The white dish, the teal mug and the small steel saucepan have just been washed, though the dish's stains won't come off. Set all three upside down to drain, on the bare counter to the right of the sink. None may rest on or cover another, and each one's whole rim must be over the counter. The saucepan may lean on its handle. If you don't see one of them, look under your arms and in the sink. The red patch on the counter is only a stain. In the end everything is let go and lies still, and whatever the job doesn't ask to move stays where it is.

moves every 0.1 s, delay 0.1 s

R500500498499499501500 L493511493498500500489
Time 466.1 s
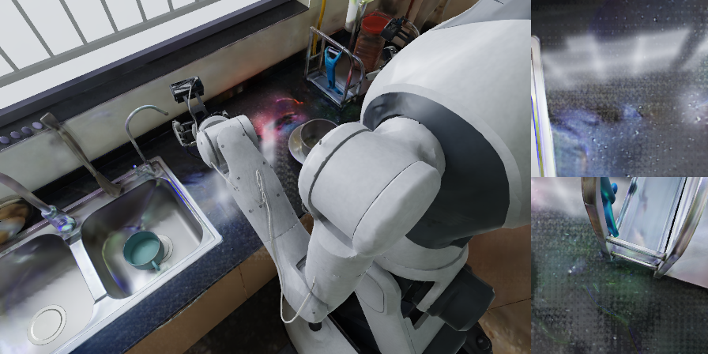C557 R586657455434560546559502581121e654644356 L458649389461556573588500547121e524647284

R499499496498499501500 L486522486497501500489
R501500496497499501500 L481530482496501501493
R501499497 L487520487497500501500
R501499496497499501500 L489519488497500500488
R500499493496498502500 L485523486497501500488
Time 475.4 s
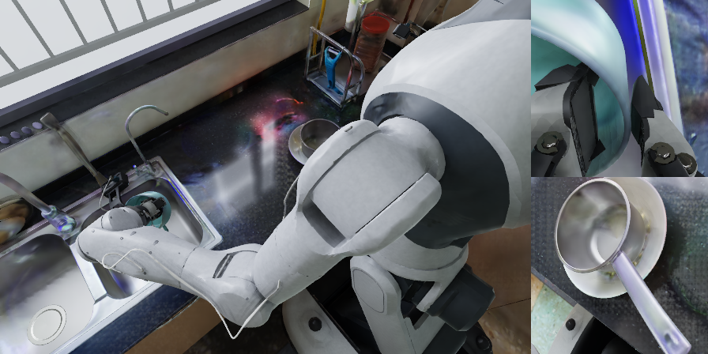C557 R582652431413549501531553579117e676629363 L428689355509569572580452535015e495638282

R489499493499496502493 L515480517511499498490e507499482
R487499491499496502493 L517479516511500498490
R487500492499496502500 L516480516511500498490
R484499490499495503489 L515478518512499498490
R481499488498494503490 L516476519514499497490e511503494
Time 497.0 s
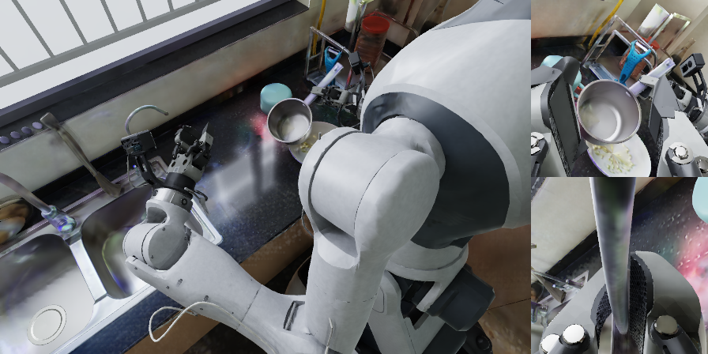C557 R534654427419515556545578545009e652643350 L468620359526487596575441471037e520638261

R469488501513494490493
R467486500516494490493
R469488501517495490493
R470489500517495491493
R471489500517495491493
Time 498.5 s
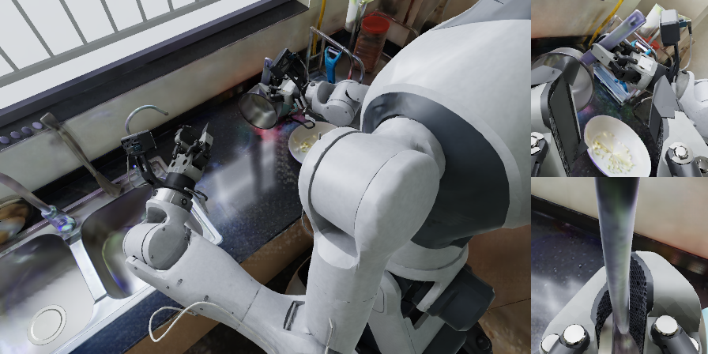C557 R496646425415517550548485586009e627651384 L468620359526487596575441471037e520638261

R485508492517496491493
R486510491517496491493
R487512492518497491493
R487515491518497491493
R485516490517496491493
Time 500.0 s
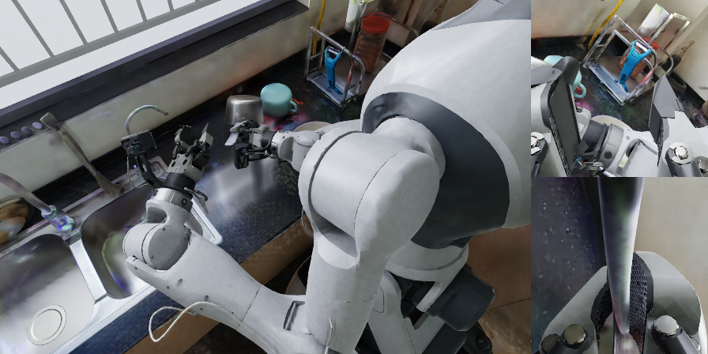C557 R474678409414516548501406534009e604646391 L468620359526487596575441471037e520638261

R491521496510498496493
R496519499507499497493
R498518499506499498493
R497513501503499494524
R497509502500498489524
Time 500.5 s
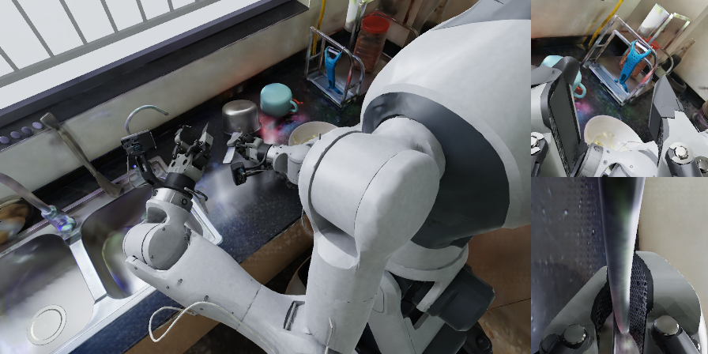C557 R471690407414518547491403521011e596644388 L468620359526487596575441471037e520638261

R496506504498499489536
R496509506499500489521
R496508506499500489522
R495502504499499489512
R494496505496499487525
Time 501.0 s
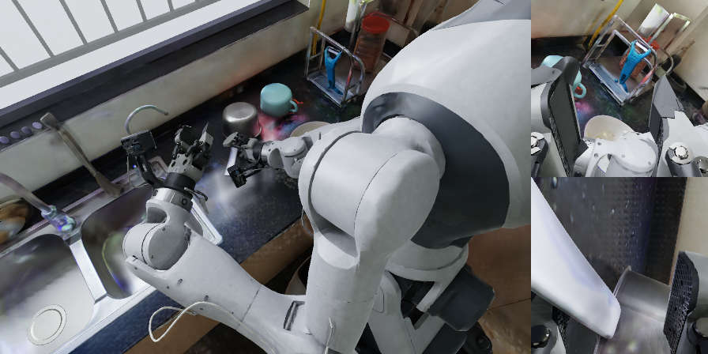C557 R470696407419538544469408522056e593642390 L468620359526487596575441471037e520638261

R493492505493500486520
R492489505492501487531e487492502
R494491504492501486521
R497495502491501485531
R500497501491501485521
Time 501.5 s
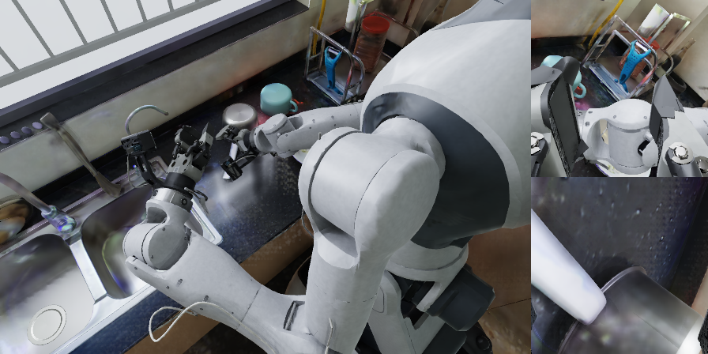C557 R468695408433565536444424534101e589639392 L468620359526487596575441471037e520638261

R509495498495501492513
R515492494
R514480494
R508465499
R514462502498501501494
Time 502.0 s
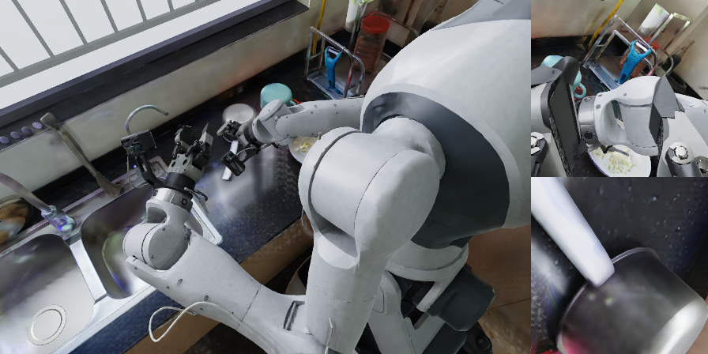C557 R473686406441574532436433538118e591640393 L468620359526487596575441471037e520638261

R527472502498501500494
R537489503498502499486
R538497501497501500489e533509514
R539501501497501499494e535506518
R526501505
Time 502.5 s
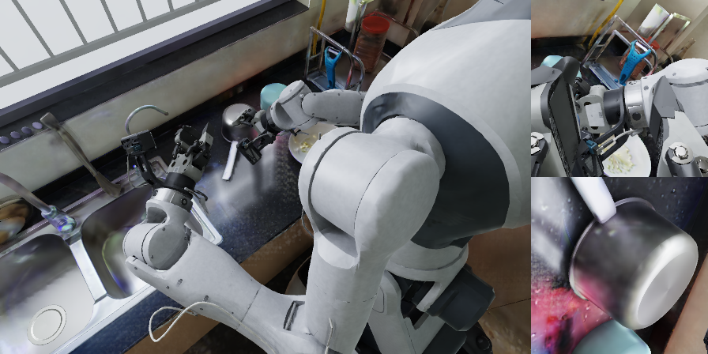C557 R487678405441576529436435542103e601644395 L468620359526487596575441471037e520638261

R525501503499501500490
R533501501498500499490
R539501502498501499493e534500515
R526501503e522496517
R526501504500500499489
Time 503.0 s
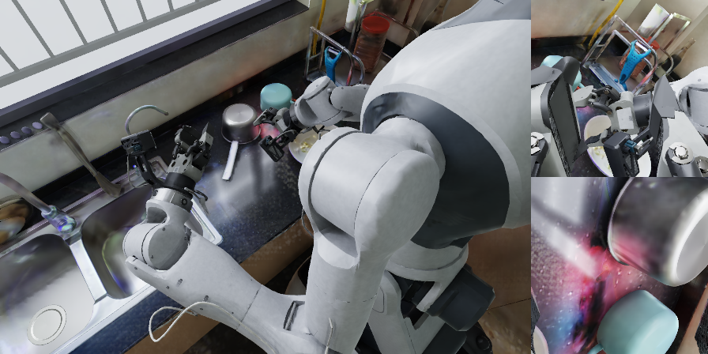C557 R502677405442577527436437544093e615645400 L468620359526487596575441471037e520638261

R532499503499500499490
R539501502498501499494
R527502502e523494512
R527502501498501498489e523492514
R533500502498500498489
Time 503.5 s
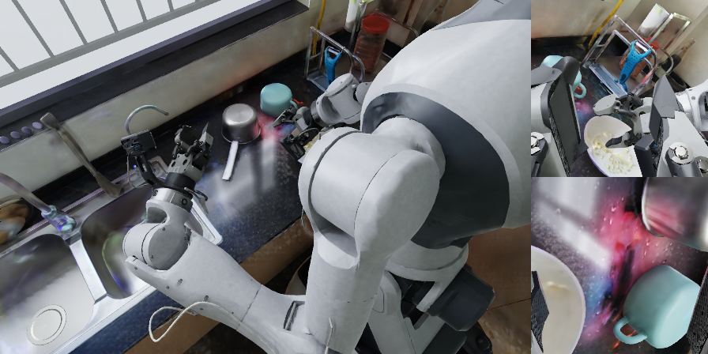C557 R517676404443578524435439545079e629643404 L468620359526487596575441471037e520638261

R538500502497501499493
R539503499495501498491
R537504497493501497492
R532503498494501498495
R521503500497501499500
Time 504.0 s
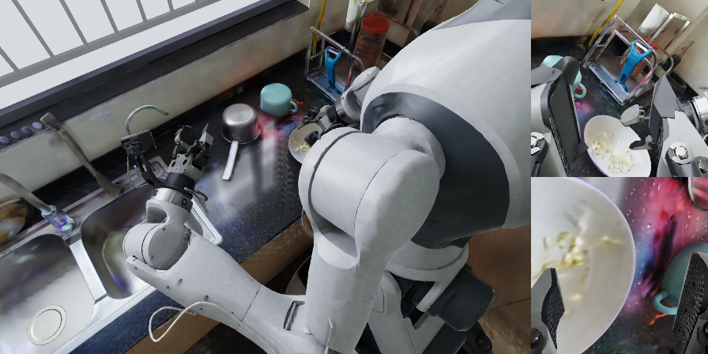C557 R534676403445581517434444551065e643639407 L468620359526487596575441471037e520638261

R517504498496501498500e514490508
R516504497495501498500e512489508
R514503499496501498500
R512503499496501498500
R510502499497501499500
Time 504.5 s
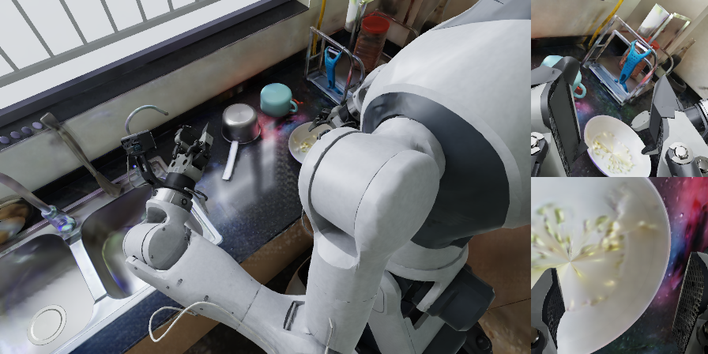C557 R540677401447584512433450555065e650635409 L468620359526487596575441471037e520638261

R508502500498501499500
R507503500498501499500
R507502500498501499500
R507502499498501499500
R506502500498501500500
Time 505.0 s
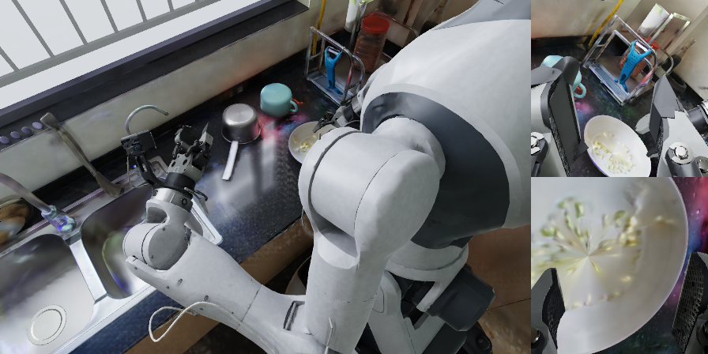C557 R544678399448585508433453557065e653633409 L468620359526487596575441471037e520638261

R505502500
R503502502
R501501502
R501501502
R501501501
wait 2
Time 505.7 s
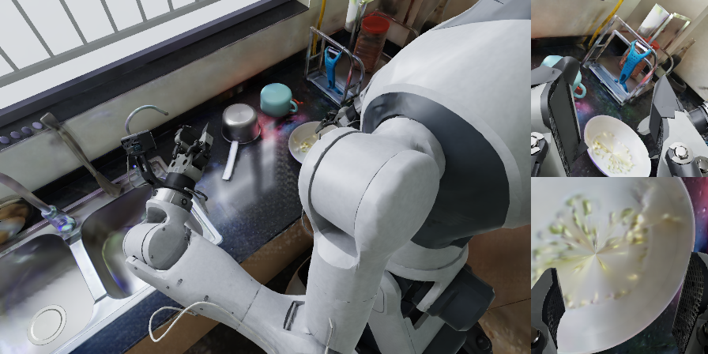C557 R545678399448585508433454558065e656632410 L468620359526487596575441471037e520638261

hold
R514506497497501495494
R528511492494501491494
R530510492494501491500
R530512492495501491500
R531515491495501490500
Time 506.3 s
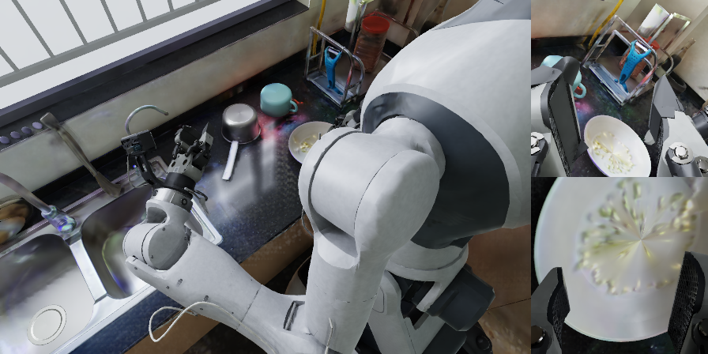C557 R555682396457590501430466562059e659629410 L468620359526487596575441471037e520638261

R526513493495501492500
R514521497498500496500
R506531499
R504532497
R502526496
